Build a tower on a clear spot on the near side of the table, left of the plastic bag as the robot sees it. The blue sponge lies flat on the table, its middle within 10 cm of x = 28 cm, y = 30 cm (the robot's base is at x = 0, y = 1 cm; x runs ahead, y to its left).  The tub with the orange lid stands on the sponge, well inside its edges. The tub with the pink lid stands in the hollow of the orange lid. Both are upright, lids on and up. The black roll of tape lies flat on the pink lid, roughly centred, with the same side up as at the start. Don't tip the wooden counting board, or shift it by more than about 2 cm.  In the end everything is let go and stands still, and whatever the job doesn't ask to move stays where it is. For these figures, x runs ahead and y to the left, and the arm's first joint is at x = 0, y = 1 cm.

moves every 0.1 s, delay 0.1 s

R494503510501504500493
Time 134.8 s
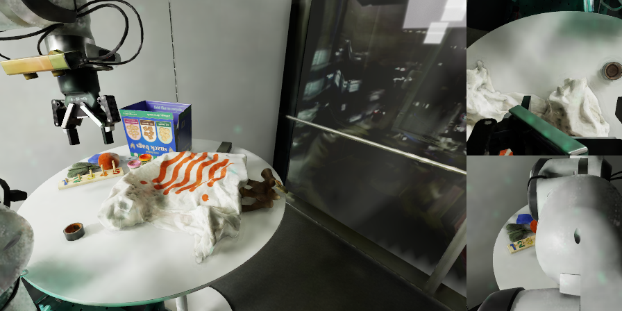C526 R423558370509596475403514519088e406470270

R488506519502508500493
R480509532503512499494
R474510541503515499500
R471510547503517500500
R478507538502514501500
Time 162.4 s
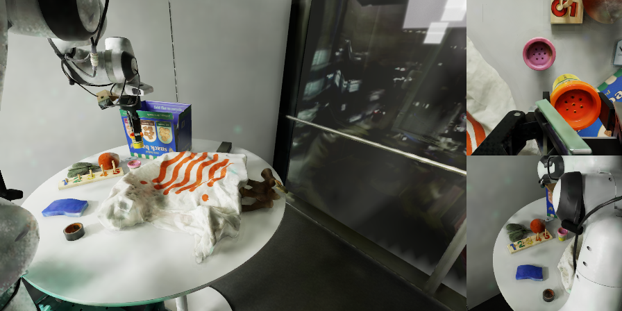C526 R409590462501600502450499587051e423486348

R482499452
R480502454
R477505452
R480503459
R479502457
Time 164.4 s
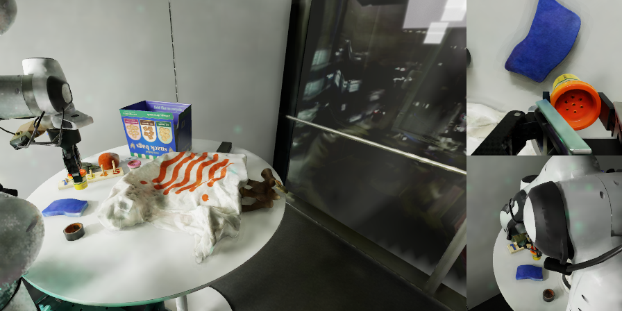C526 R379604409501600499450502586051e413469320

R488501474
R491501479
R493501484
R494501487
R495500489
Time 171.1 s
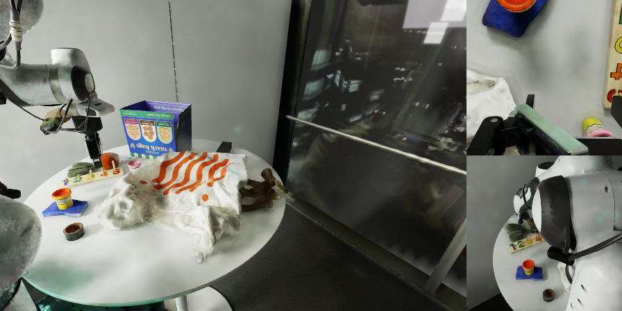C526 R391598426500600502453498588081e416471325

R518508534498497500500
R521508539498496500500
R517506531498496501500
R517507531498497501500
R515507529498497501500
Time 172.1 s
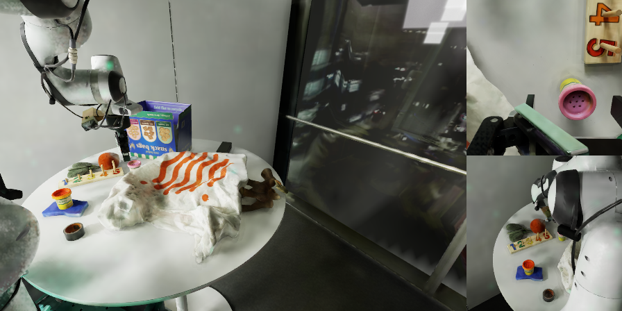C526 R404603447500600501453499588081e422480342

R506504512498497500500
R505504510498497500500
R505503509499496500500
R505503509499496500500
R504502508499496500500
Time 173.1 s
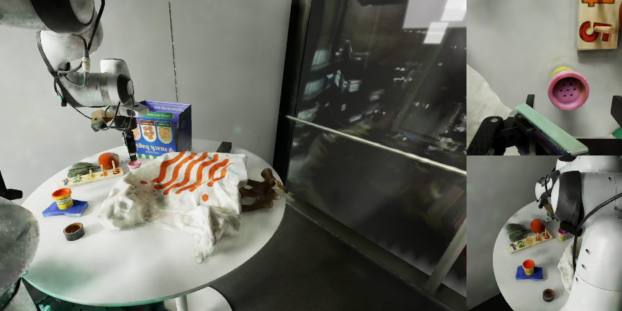C526 R407606452500600501453499588081e423484347

R501499501499497500500
hold
hold
hold
hold
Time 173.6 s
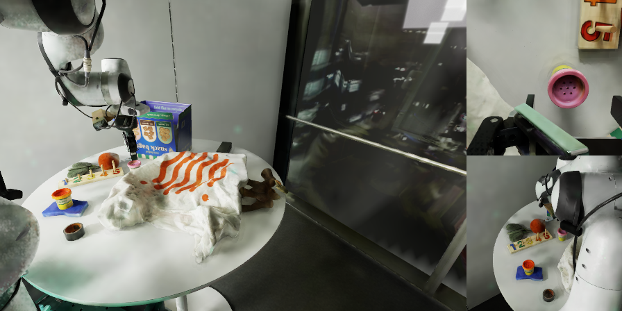C526 R407605452500600500451500587081e423485347

hold
R499508500
R499515500
R500519500
R500520502
R499518504
R498515505
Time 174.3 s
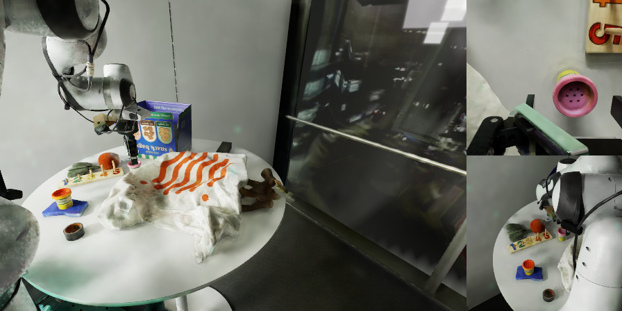C526 R408610451500600498451502587081e423486349

R498513506
R498511506
R498511506503500500500
R498511506503501500500
R498509506503501500500
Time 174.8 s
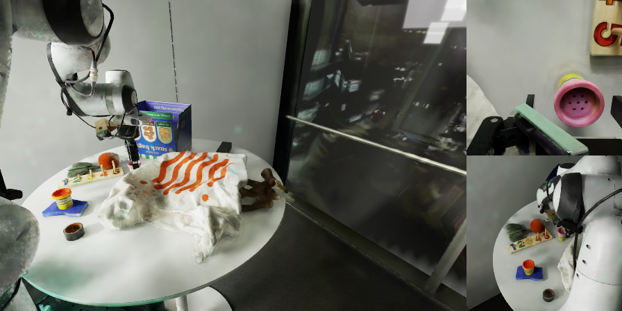C526 R408615451500600497450502587081e424488351

R498506506503501500500
R498503506503500500500
R498501506503500500500
R498500506503500500500
R498501505503500500500
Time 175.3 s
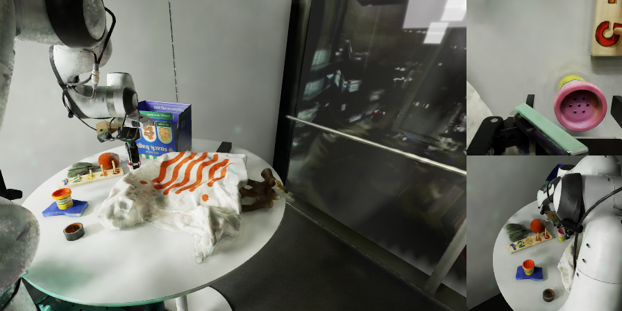C526 R408616451499600497450502587081e424489352

R498501504
R499501502
hold
hold
hold
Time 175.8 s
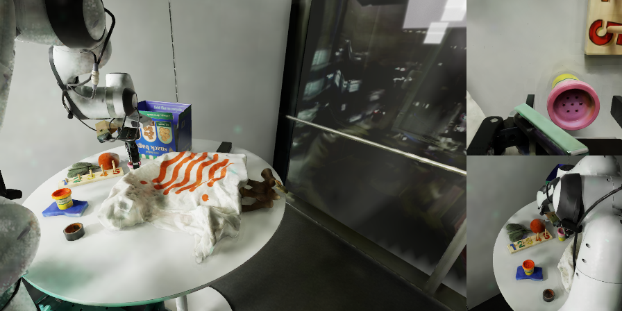C526 R407616453499600500450500587081e424489352

R500500498
R500500498
R500500498
R500500498
R500500498
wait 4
R500499499500501499460
R500499499500500499460
R500499499500500500460
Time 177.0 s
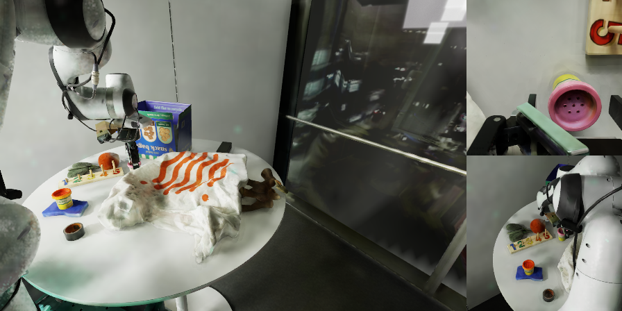C526 R407617453500600500451500587072e424489352

R500499499500500500460
R500498499500500500460
R500499499500500500460
R500499499500500500460
R500499499500500500460
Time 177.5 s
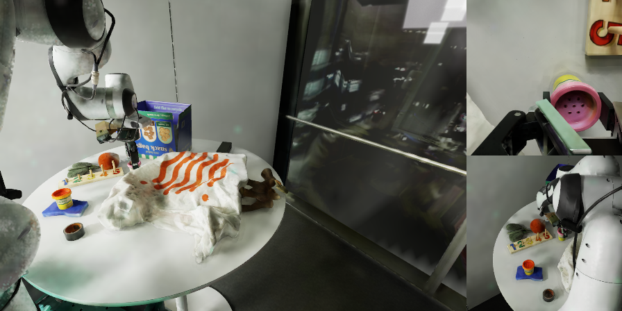C526 R407617453500600500451500587051e424489352

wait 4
R499490499
R498481498
R491467486
R484456472
R477457460
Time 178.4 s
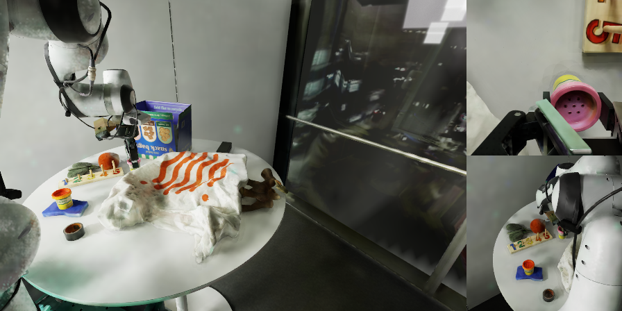C526 R407612452500600502450499587051e423486349

R474461453
R474468450
R482479460
R483483461
R482485460
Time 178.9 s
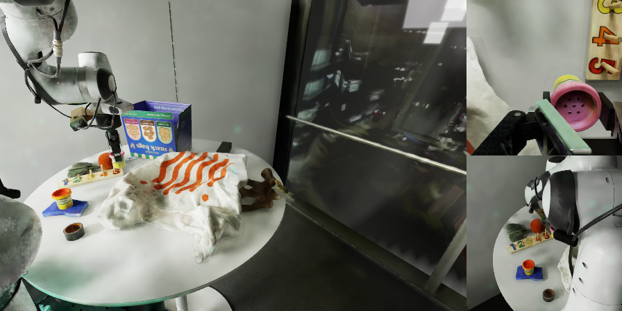C526 R398600440501600502450498587051e419477336

R478485457
R481487465
R479486464
R478486462
R475486458
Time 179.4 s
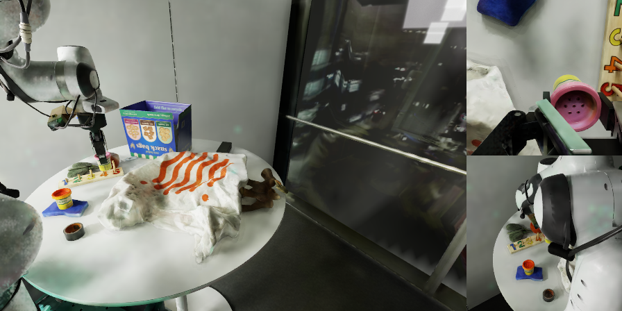C526 R391596428501600501450499587051e416472326

R480488466
R480489465
R479490463
R475490459
R479492467
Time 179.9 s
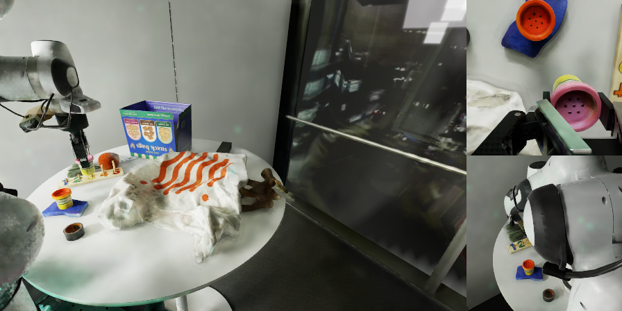C526 R384593415500600500450500587051e413468316

R480495468
R481498471
R481501473
R482502476
R483501481
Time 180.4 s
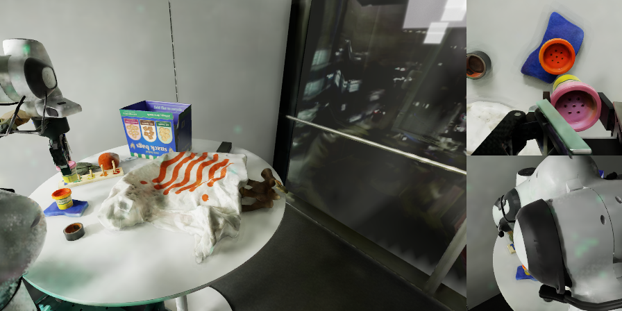C526 R377593403501600499450501587051e411466307

R486503487
R489505492
R490506495
R490507497
R490507498
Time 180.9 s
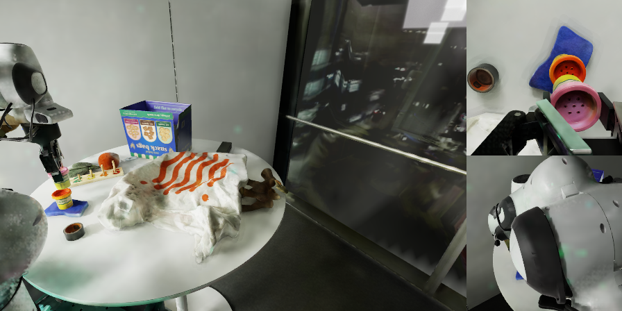C526 R375595398501600500451501587051e411466304

R489507498
R489507499
R489505501
R489503502
R490501503
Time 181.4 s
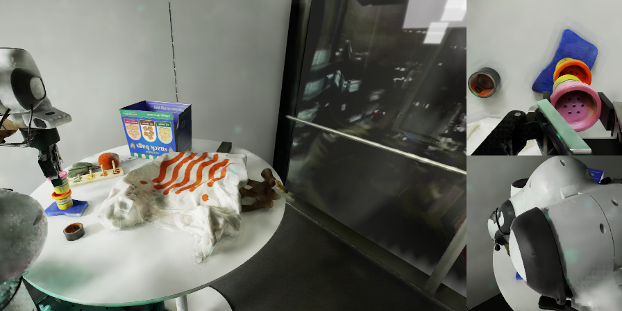C526 R375598397501600500451500587051e410466304

R490501504
R490501504
R490501504
R491501504
R493501504
R495500505
R498500504
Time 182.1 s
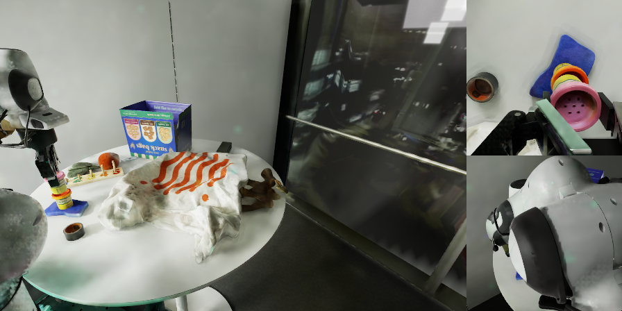C526 R372598397500600500450500587051e410466305

R500500503
hold
hold
hold
R500499498
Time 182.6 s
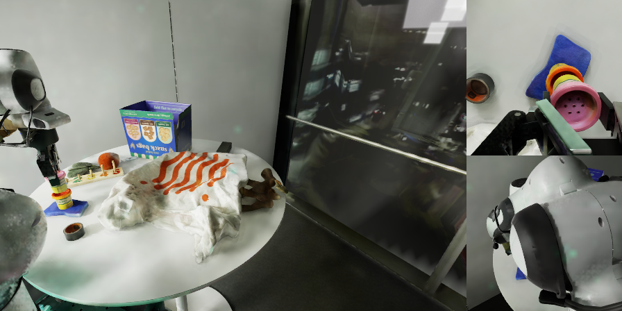C526 R372598398499600500451500587051e410466307

R501499498
R501499498
R501499499
R501499499
R501499499
R502501499
R502503498
R502505498
R502506498
R502508498
R502510498
R502511499
R502511499
R502512500
R502512501
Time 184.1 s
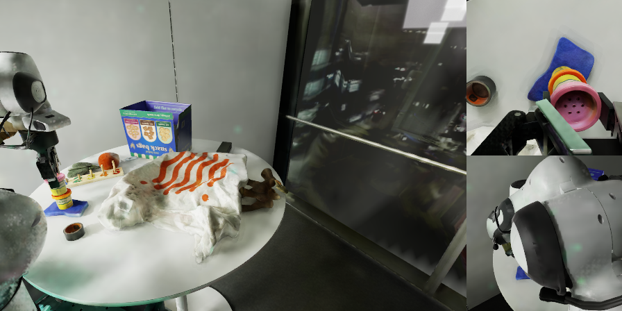C526 R372600397499600498451501587051e410467308

R502510502
R503509502
R503508502
R503508502
R503508502
R503508502
R503508501
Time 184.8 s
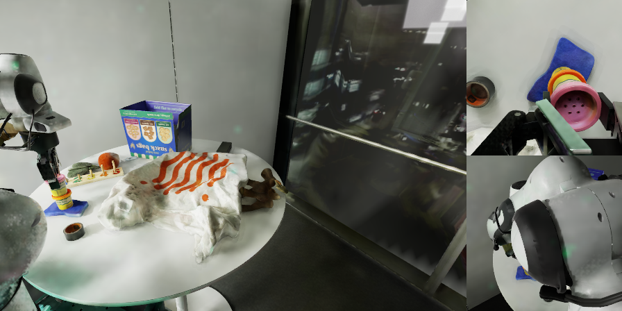C526 R372601397499600499451501587051e410467309

R502508500
R502506499
hold
hold
hold
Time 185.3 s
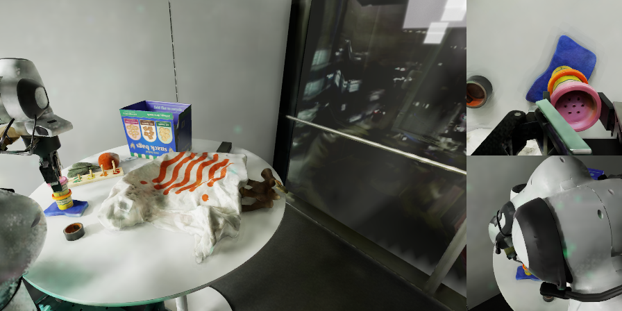C526 R372603398500600500450500587051e410467310

R500499500500501500530
R500499500500500500530
R500499500500500500530
R499498500500500500522
R499498500500500500512
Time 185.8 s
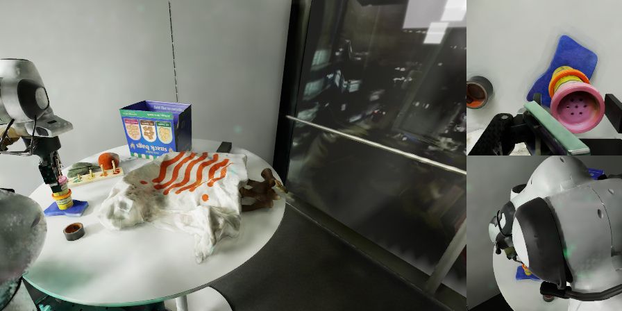C526 R373603397500600500451500587073e410467310

R499497500
R499497500
R499497501
R500497501
R500497501
R500497501
R500498500
R500498500
R500491499
R500484499
R504468495
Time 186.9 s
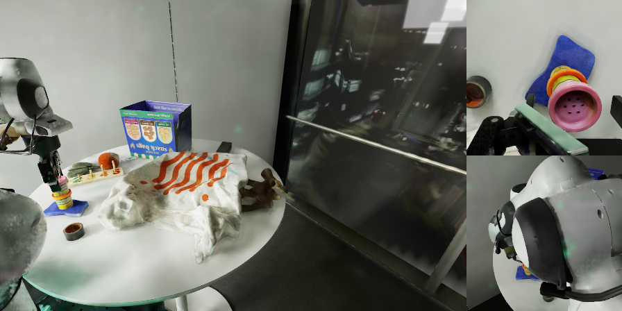C526 R372602398500600500451499587080e410467309

R507455490
R516458478
R524467468
R530480462
R534493456499498501495
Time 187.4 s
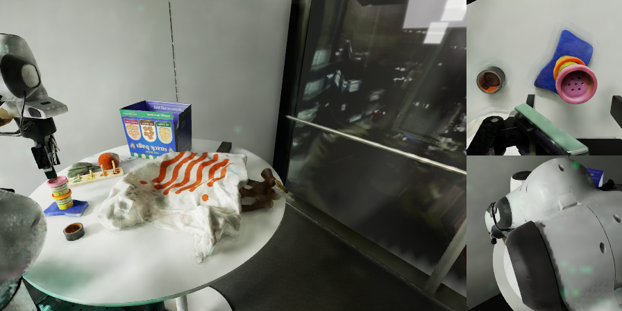C526 R376590395501600500453500588080e410466296

R535501454499497501495
R534505453500497501500
R531514455500497502500
R529521458500497502500
R526526463500497502500
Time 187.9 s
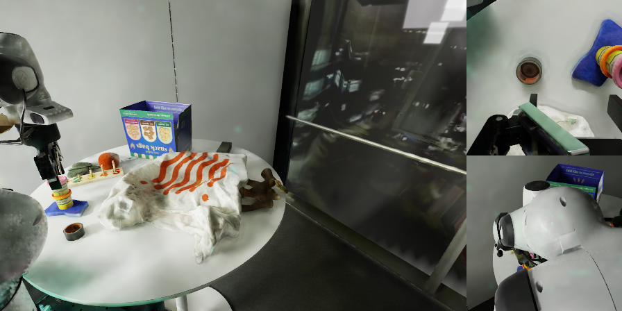C526 R388591381502600499453501588075e410467280

R519532472501497502500
R512533480501498503500
R507532486501498503500
R503529490501497503500
R501525493500497503500
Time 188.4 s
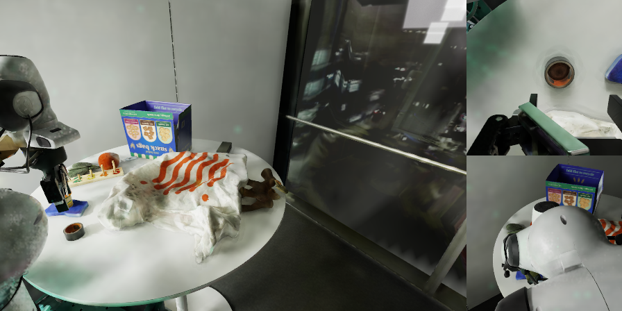C526 R395600372503600500453501588075e411468276

R498523495500497503500
R497520497499497503500
R496519498499497503500
R496518498499497503500
R497517498500498503500
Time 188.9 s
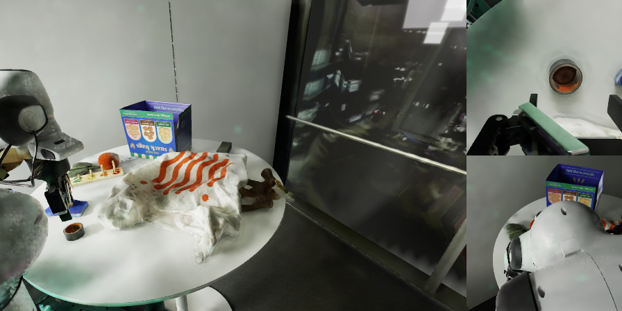C526 R396606371502600500453501588075e411467280

R497517498500498503500
R498515497500498502500
R498512497499497502500
R498509498499497502500
R498507499500498502500
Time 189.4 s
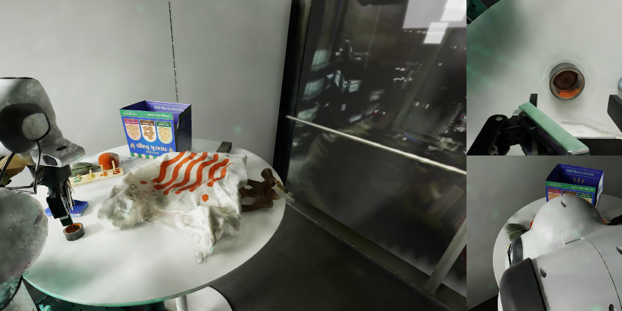C526 R395609371501600500452500588075e411466284

R498506499
R498506499
R499506498
R499504498
R499502499
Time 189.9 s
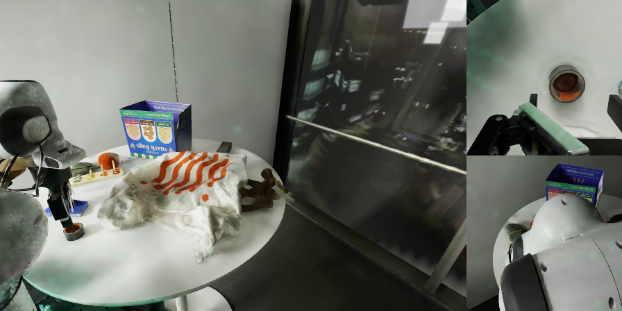C526 R395611371500600500451500587075e411466285

hold
hold
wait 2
R500505500
R500510500
R500517500
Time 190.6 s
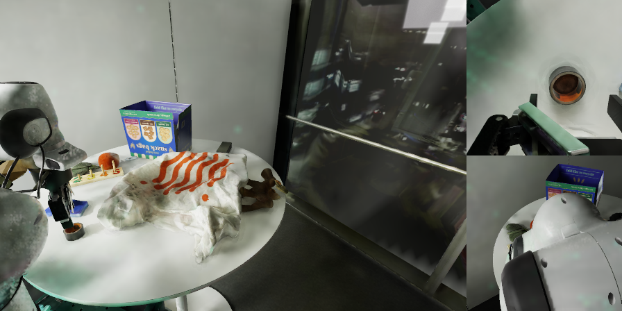C526 R395611371500600501451499587075e411466287

R500521499
R500522499
R501520500
R501515501
R502512501
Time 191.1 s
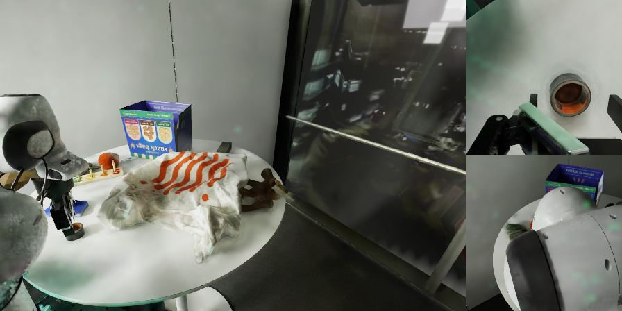C526 R394618370499600501450498587075e411465294

R502511502
R502510503
R502511502
R502510502
R501508502
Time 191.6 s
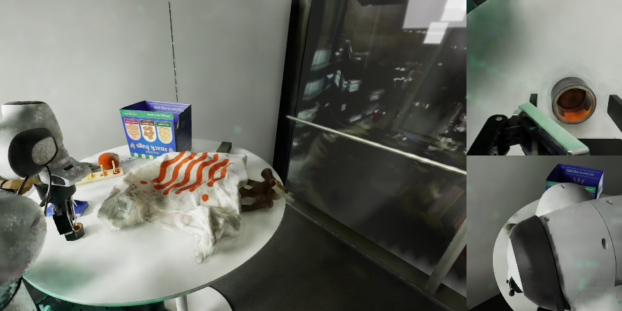C526 R394621370499600501450499586075e411466300

R501505502
R501503502
R501501503
R501500503
R501500503
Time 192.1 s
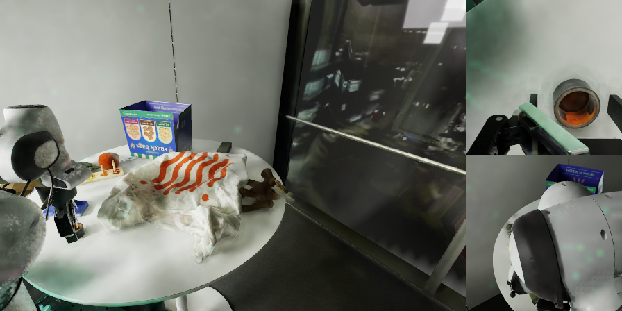C526 R395623370499600500450499586075e411466302

R500500503
R499500503
R499500502
hold
hold
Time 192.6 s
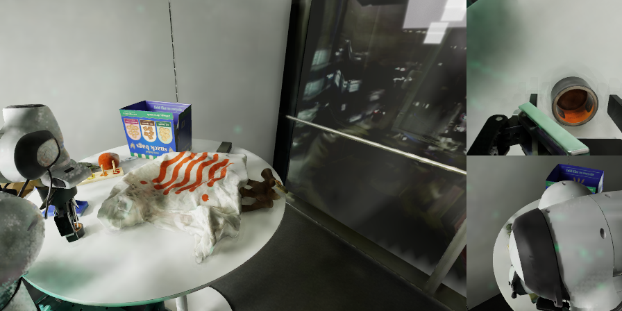C526 R395623371500600501451499587075e411466303

hold
hold
hold
hold
R500500499499499500460
R500500499499499500460
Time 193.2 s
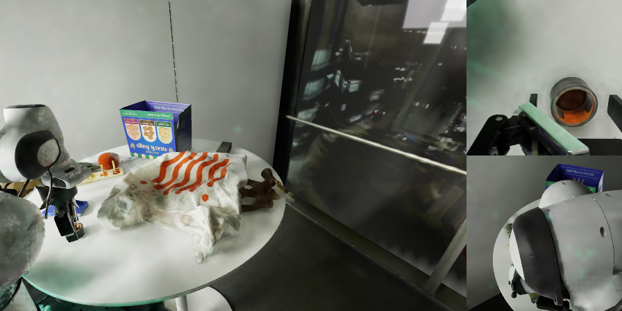C526 R395623371500600501451499587073e411466303

R500500499499499500460
R500500499499499500460
R500500499499499500460
R501500499499499500460
R501500499500499500460
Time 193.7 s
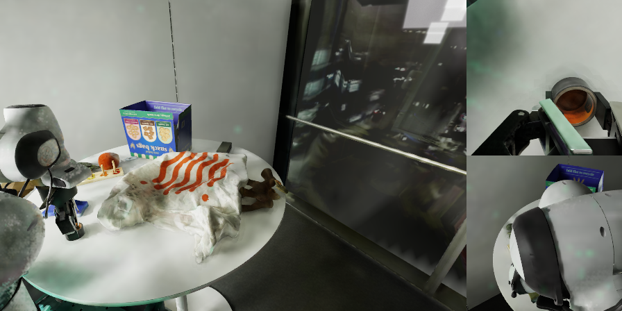C526 R395623371500600500451499587046e411466303

R501500499500500500460
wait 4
R500490500
R500481500
R498460503
R496440506
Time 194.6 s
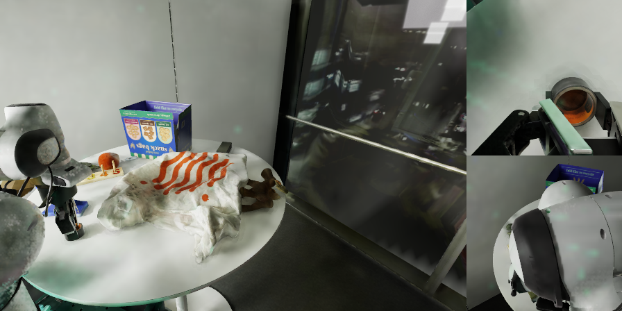C526 R395622370500600498451501587046e411466300

R490424513
R485416516504500500490
R477419524504500501490
R470426529503500501490
R466445532
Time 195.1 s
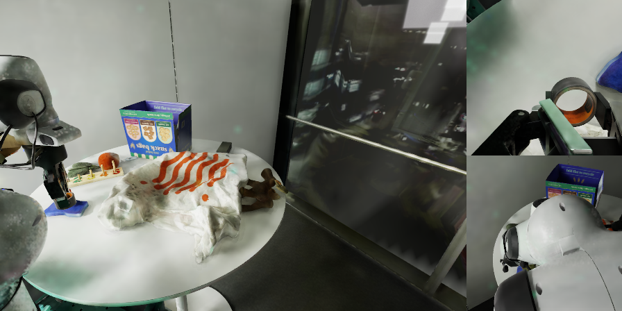C526 R391597377501600499449501586046e410467280

R464462534
R464475534499503501490
R473487527498503500490
R475499527498503500490
R477508527498504500490
